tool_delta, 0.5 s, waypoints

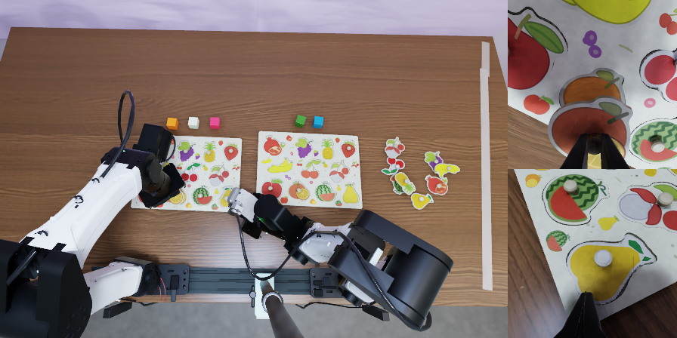R -37 776 125, -70 61 37, 46 -2 89, 0. L -207 742 158, 3 100 1, 84 -2 55, 11. Camera 795, 1 96 29, 100 -1 0

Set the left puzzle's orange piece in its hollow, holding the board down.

R480498499501491501500 L506505524500504489494
